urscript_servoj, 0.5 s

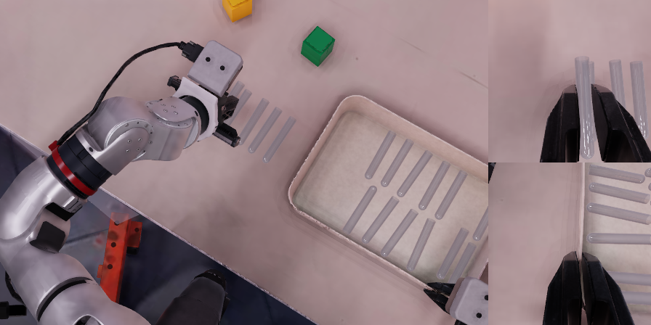R joints -25 -64 24 -2 25 0 70, 246 -128 43, 5 76 -65, 99 4 13, 4. L joints -29 62 -13 -6 -91 55 28, 340 217 35, 63 -12 -77, -7 -99 10, 11. Camera 70 41 922, 22 13 -97, 49 -87 0
servoj([-0.4328, -1.1223, 0.4273, -0.0384, 0.4357, 0.0012, 1.2199]) # right
rq_move(243) # right
servoj([-0.5009, 1.0903, -0.2302, -0.0966, -1.5933, 0.9633, 0.4911]) # left
rq_move(220) # left

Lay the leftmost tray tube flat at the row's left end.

rq_move(255) # right
servoj([-0.5003, 1.1181, -0.2240, -0.0625, -1.5555, 0.9609, 0.4262]) # left
rq_move(255) # left
